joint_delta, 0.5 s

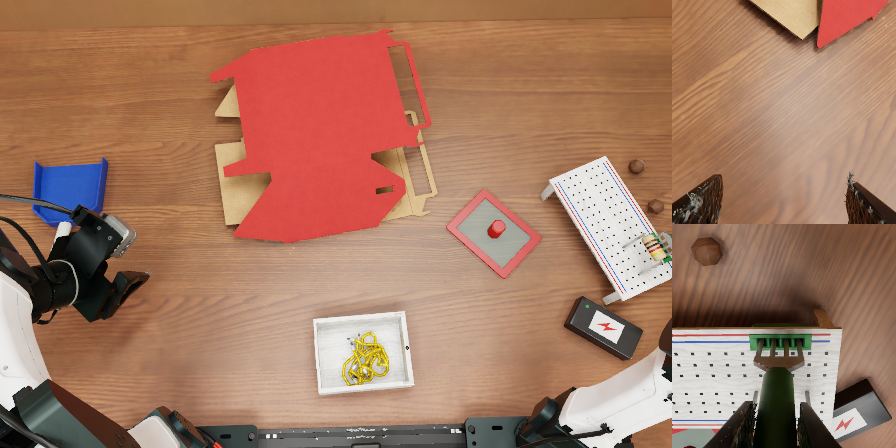R joints -39 108 93 -74 0 29, 277 -474 146, 1 0 -100, -93 -36 -1, 17. L joints 39 82 54 -58 37 81, 251 324 135, 42 -43 -80, -68 -73 3, 60. Camera 29 36 910, 33 -1 -94, -3 -100 0

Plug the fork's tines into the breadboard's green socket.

R501533491510500501483 L499498508498523509501
